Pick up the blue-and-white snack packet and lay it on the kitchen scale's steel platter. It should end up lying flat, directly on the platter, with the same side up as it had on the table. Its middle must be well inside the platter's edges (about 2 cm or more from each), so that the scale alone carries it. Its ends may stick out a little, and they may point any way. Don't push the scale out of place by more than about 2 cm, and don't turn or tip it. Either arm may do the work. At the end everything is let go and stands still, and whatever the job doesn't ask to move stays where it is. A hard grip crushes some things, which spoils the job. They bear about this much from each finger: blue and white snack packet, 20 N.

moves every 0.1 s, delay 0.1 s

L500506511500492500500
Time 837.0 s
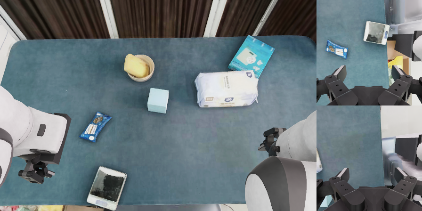C566 R562644274500600498492498400085e552557158 L437644282502600497491497400085e427557166

L500513521500484500500
L501527538500474501500
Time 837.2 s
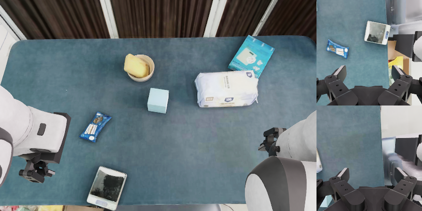C566 R562644274500600498492498400085e552557158 L437644283502600498494498400085e427557167

L502539550499467501500
L504555559498463500500
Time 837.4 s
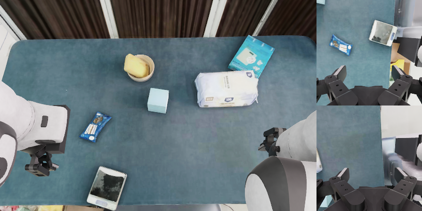C566 R562644274500600498492498400085e552557158 L436647288502600501507500400085e428555172

L504566565497462500500
L504577564496461499500
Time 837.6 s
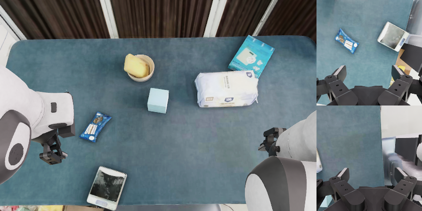C566 R562644274500600498492498400085e552557158 L436654296501600502525502403085e430551182

L505582562496461499500
L505583555497460499500
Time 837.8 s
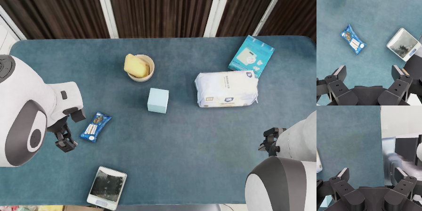C566 R562644274500600498492498400085e552557158 L435664305501600502543502410085e432549197

L505582548497460499500
L504573537498462500500
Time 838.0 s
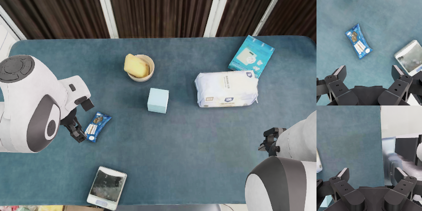C566 R562644274500600498492498400085e552557158 L436676312501600502561501421085e432549212

L502564529498465501500
L501547521499472501500
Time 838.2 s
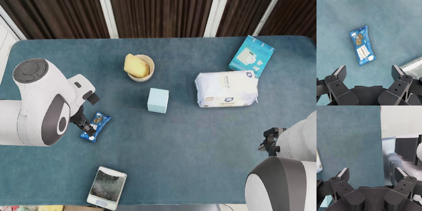C566 R562644274500600498492498400085e552557158 L436687317501600501575500434085e431551224

L500534516499479501500
L499519511500487501500
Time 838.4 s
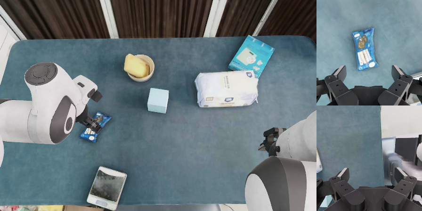C566 R562644274500600498492498400085e552557158 L437694319501600501583499445085e430554232

L498510507500493501500
L498504504500496502500
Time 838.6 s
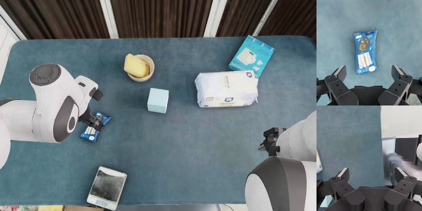C566 R562644274500600498492498400085e552557158 L437697321501600500587499450085e430555235

L497502503
L497502502
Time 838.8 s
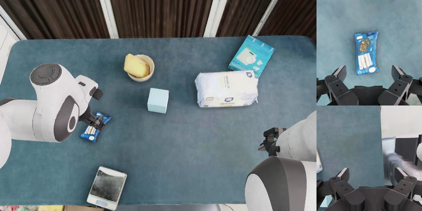C566 R562644274500600498492498400085e552557158 L437697321501600501587499451085e430555236

L498503501
L498503501
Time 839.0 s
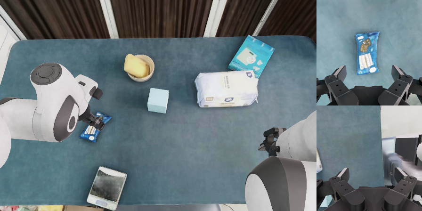C566 R562644274500600498492498400085e552557158 L437697322501600501588500452085e430556236

L500503500
L501502501
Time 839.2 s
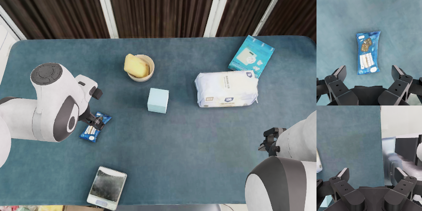C566 R562644274500600498492498400085e552557158 L436697322500600501588500453085e430556236

L501501500
hold
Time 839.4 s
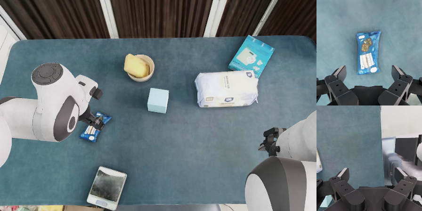C566 R562644274500600498492498400085e552557158 L436697322500600500588500453085e430556236

hold
hold
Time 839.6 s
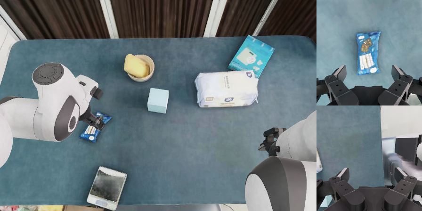C566 R562644274500600498492498400085e552557158 L437698322500600500588500453085e430556237

hold
L500514503
L501527505500499500500
L502535507
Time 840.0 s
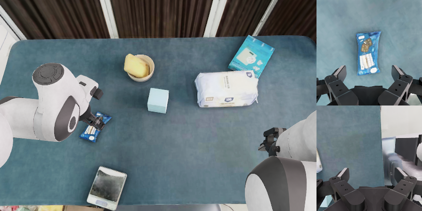C566 R562644274500600498492498400085e552557158 L436698322499600500588501453085e430556238

L502531506
L502529506
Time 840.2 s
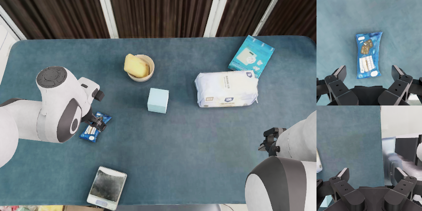C566 R562644274500600498492498400085e552557158 L437703322499600500588501453085e430558241

L501524506
L501520505
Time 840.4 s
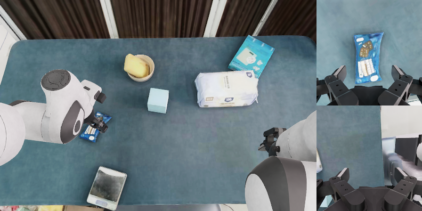C566 R562644274500600498492498400085e552557158 L437708323500600500588500453085e430560245

L501517504
L501514504501499499500
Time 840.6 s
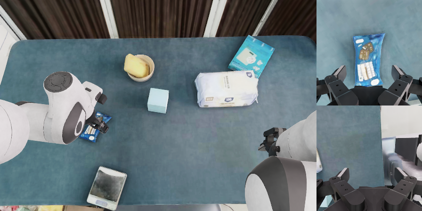C566 R562644274500600498492498400085e552557158 L437711323500600500588500453085e430562247

L501512503
L500511503
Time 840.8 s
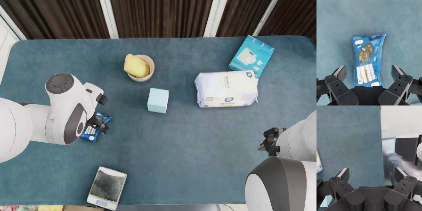C566 R562644274500600498492498400085e552557158 L437713323500600500589500454085e430563249

L500511503
L500511503
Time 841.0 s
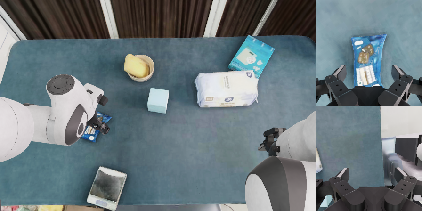C566 R562644274500600498492498400085e552557158 L437714323500600500589500454085e430564250

L500508503
L501505502
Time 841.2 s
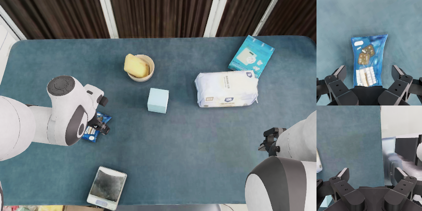C566 R562644274500600498492498400085e552557158 L437716323500600500589500454085e430565251

L501502502
L501501502
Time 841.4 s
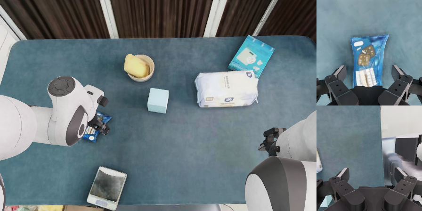C566 R562644274500600498492498400085e552557158 L437716323500600500589500454085e430565252

L501500502
hold
hold
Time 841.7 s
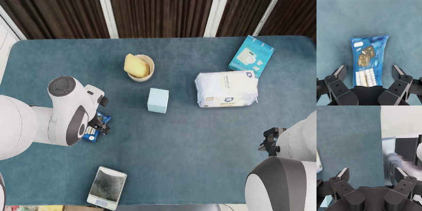C566 R562644274500600498492498400085e552557158 L437716324500600500589500454085e430565252

hold
hold
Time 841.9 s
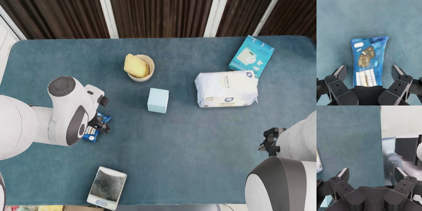C566 R562644274500600498492498400085e552557158 L437716324500600501589500454085e430565252

L500501500500500500476
L500500500500500500476
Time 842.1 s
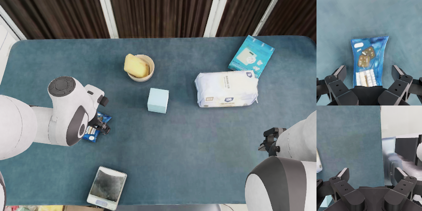C566 R562644274500600498492498400085e552557158 L437717324500600501589500454083e430565252

L500500500500500500479
L500500500500500500488
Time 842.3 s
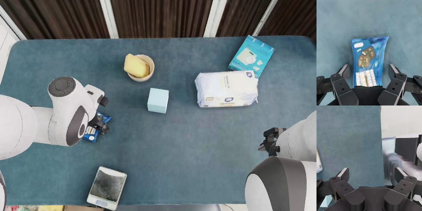C566 R562644274500600498492498400085e552557158 L437717324500600501589500454068e430565252

hold
hold
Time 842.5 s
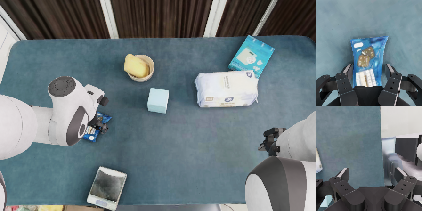C566 R562644274500600498492498400085e552557158 L437717324500600501589500454061e430565252

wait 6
L500490498
L501481497
L504466488
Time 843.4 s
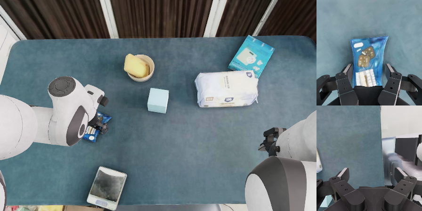C566 R562644274500600498492498400085e552557158 L437716324500600501589500454061e430565252

L507452477
L509451467
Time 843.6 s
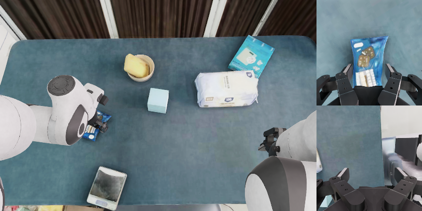C566 R562644274500600498492498400085e552557158 L437714325500600502589501454061e430564250

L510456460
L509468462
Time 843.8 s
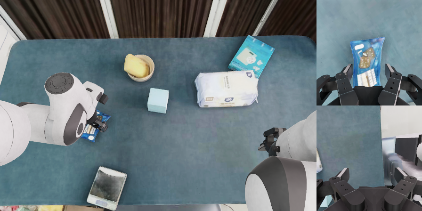C566 R562644274500600498492498400085e552557158 L438708323500600502588501453061e431560245

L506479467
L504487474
